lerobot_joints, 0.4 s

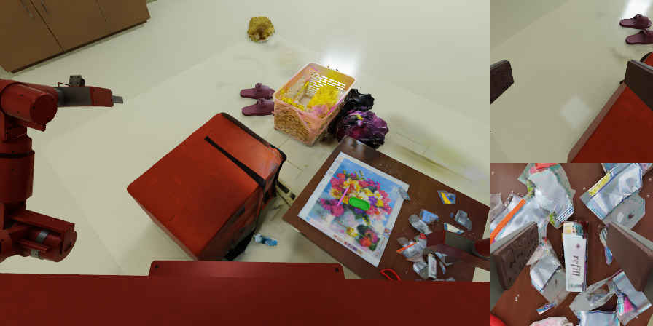R joints 126 -22 -154 -78 68 54 38, 328 -625 39, 16 -9 -98, -41 -91 1, 57. L joints -119 -82 107 -116 0 96 -20, 646 419 407, 75 2 -66, 3 -100 0, 94. Torso joints 229. Base. Camera 113 -5 841, 59 2 -81, 2 -100 -1
{"right_j1.pos": 126.4, "right_j2.pos": -22.1, "right_j3.pos": -154.1, "right_j4.pos": -78.2, "right_j5.pos": 68.0, "right_j6.pos": 53.9, "right_j7.pos": 37.8, "right_grip.pos": 60, "left_j1.pos": -119.5, "left_j2.pos": -82.4, "left_j3.pos": 107.0, "left_j4.pos": -115.6, "left_j5.pos": -0.2, "left_j6.pos": 95.6, "left_j7.pos": -19.6, "left_grip.pos": 100, "t1.pos": 229.3, "forward.pos": 0.0, "left.pos": 0.0, "turn_left.pos": 0.0}

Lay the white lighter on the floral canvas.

{"right_j1.pos": 126.0, "right_j2.pos": -21.1, "right_j3.pos": -155.1, "right_j4.pos": -79.3, "right_j5.pos": 68.5, "right_j6.pos": 53.0, "right_j7.pos": 39.9, "right_grip.pos": 60, "left_j1.pos": -119.5, "left_j2.pos": -82.4, "left_j3.pos": 107.0, "left_j4.pos": -115.6, "left_j5.pos": -0.2, "left_j6.pos": 95.6, "left_j7.pos": -19.6, "left_grip.pos": 100, "t1.pos": 229.3, "forward.pos": 0.0, "left.pos": 0.0, "turn_left.pos": 0.0}
